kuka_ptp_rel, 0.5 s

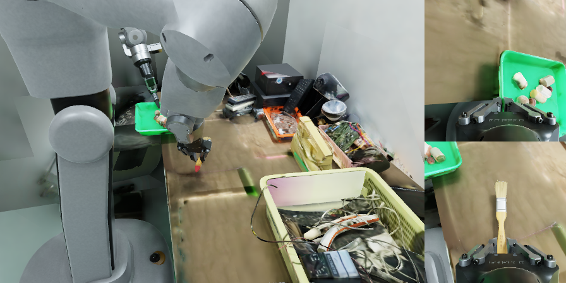R joints 8 46 -103 116 69 -18 19, 291 -47 48, 21 47 -86, 92 -40 0, 17. L joints 50 4 55 -101 -99 12 27, 207 347 50, 21 -57 -80, -5 -82 57, 5. Camera 152 -798 600, 20 82 -54, 97 -23 0

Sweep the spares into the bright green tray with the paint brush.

R: PTP_REL {A1 -1.88, A2 1.57, A3 -0.01, A4 -2.24, A5 -0.27, A6 0.67, A7 0.36}
R: GRIP(0.0)
L: PTP_REL {A1 -5.49, A2 -7.47, A3 -5.68, A4 6.80, A5 -0.93, A6 11.06, A7 -2.69}
L: GRIP(0.0)
